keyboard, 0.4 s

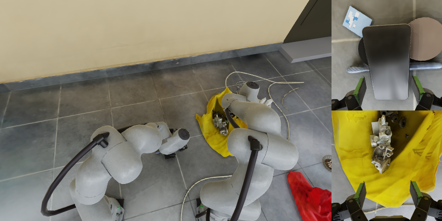R 481 1048 661, 0 100 0, 90 0 43, 82. L 53 1194 484, -20 97 12, 96 17 21, 84. Camera 1224, 2 82 57, 100 -3 0

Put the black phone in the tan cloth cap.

L> f3 x4
